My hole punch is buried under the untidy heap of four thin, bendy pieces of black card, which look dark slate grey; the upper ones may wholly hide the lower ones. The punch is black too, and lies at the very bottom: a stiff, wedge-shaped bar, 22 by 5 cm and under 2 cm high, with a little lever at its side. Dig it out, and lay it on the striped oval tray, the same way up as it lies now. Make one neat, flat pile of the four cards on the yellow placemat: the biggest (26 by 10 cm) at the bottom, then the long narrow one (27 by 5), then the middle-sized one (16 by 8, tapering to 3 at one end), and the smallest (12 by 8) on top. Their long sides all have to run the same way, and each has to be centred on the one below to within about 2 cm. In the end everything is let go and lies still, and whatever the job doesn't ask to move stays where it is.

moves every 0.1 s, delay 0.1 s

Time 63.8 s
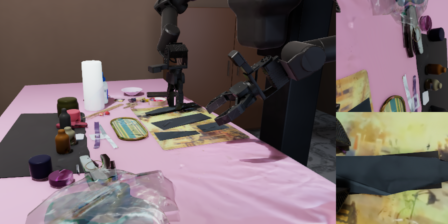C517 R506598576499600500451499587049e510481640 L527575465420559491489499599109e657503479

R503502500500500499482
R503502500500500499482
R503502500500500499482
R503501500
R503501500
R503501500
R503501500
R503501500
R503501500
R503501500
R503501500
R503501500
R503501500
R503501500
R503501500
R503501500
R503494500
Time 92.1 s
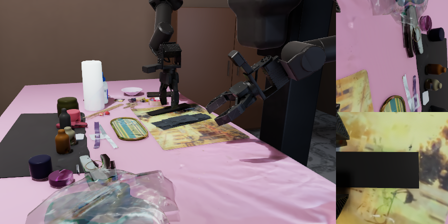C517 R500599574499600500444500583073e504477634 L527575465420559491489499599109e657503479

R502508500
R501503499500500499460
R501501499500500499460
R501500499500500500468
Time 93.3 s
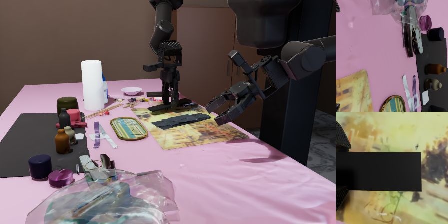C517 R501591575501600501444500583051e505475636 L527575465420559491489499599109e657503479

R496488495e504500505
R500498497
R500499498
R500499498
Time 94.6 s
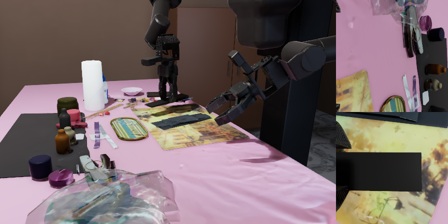C517 R496589567501600500430501572051e500473629 L527575465420559491489499599109e657503479

R476499470500482501490
R476499470500482502490
R476499470500482502490
R477499470500482501490
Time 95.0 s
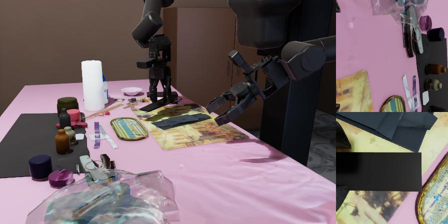C517 R488589555501600500414500551051e493472614 L527575465420559491489499599109e657503479

R477499470500482501490e491501466
R477499470500482501490e494502467
R479500470499483500490
R480500470500483500490
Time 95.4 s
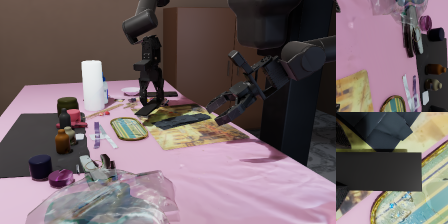C517 R480589543501600500404501526051e489472600 L527575465420559491489499599109e657503479

R478498471500483501490
R478499472500482501490
R477500473500482501490
R477501473501482502490
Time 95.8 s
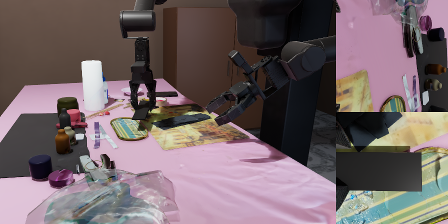C517 R472589531502600499400502501051e488470588 L527575465420559491489499599109e657503479

R485500485501490502490
R488502487500491501490
R486504486500489500490
R485503484500489501490
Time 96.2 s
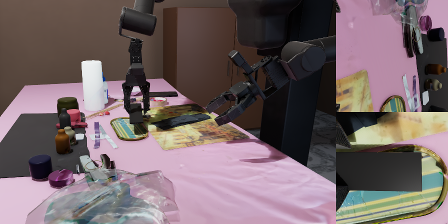C517 R468590525501600499401501486051e489469580 L527575465420559491489499599109e657503479

R490501492501494501490e502507495
R491502495501496501490e502509498
R495505492499496500490
R494505492499495500490
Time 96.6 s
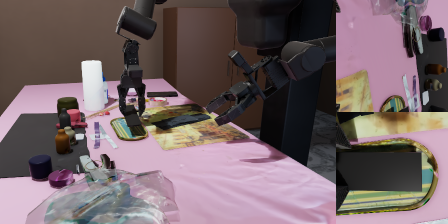C517 R463591520500600499403500475051e490471576 L527575465420559491489499599109e657503479

R495505495500495500490
R494504497501496501490
R495504497501497501490
R495503497500497500490e502509500
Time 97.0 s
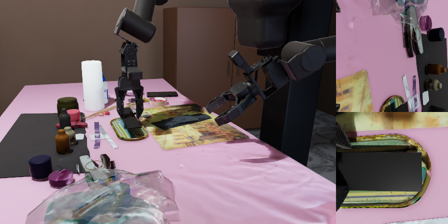C517 R462592517500600500405500470051e490472574 L527575465420559491489499599109e657503479

R495504497500496500490e501510501
R497503497
R498501498
R498500498
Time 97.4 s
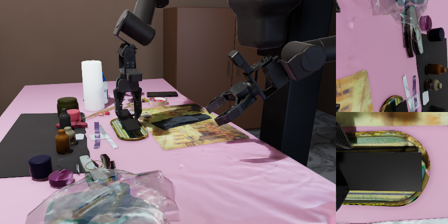C517 R461593517501600500406500466051e491474574 L527575465420559491489499599109e657503479

hold
hold
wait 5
R500507500
R500514499
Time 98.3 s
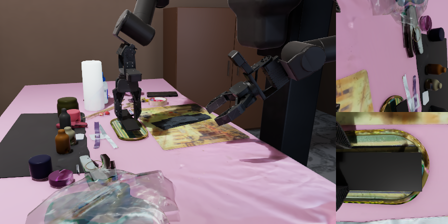C517 R460594516500600499406500466051e491475573 L527575465420559491489499599109e657503479

R501515500
R500513501
R499509502
R500506502e502511504
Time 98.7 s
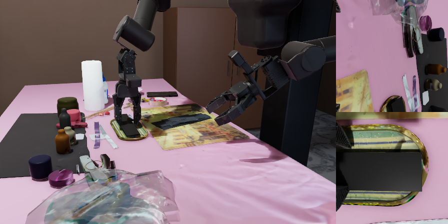C517 R460598515500600499406500466050e492479572 L527575465420559491489499599109e657503479

R500503502501500500516e501509505
R503502501500501500516
R501501501500501500514
R500501501500500500506
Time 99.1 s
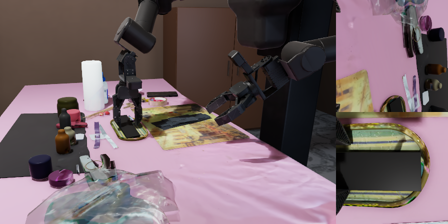C517 R460599516500600500406500466062e493481572 L527575465420559491489499599109e657503479

hold
hold
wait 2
R500489501
R500478501
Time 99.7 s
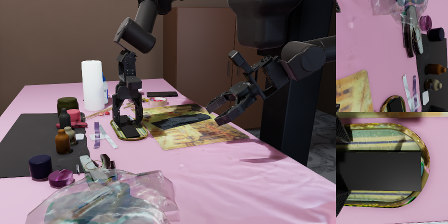C517 R461598516500600500406500466065e492479574 L527575465420559491489499599109e657503479

R496468503499500500540
R494465507499500500540
R491466515500501501534
R490469518500501501517
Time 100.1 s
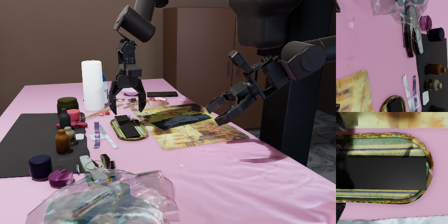C517 R460588519500600500406500466096e490473578 L527575465420559491489499599109e657503479

R493481511499500500506e496491518
R496493504e499499509
R502500499
R502500498
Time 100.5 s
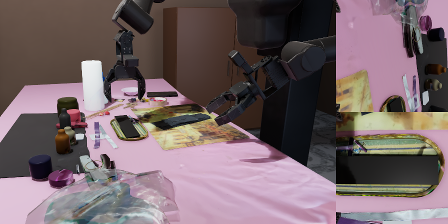C517 R458582523500600500406500466108e488469584 L527575465420559491489499599109e657503479

hold
hold
hold
hold
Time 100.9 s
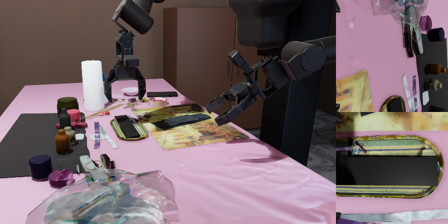C517 R458582523500600500406500466108e488469584 L527575465420559491489499599109e657503479

hold
hold
hold
hold
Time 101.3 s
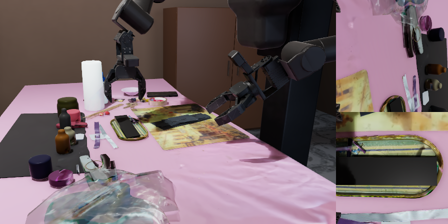C517 R458582523500600500406500466108e488469584 L527575465420559491489499599109e657503479

hold
hold
hold
hold
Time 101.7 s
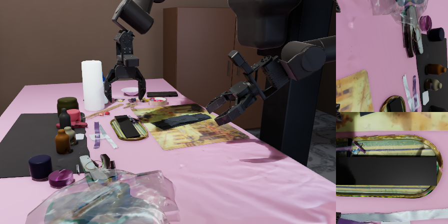C517 R458582523500600500406500466108e488469584 L527575465420559491489499599109e657503479

done
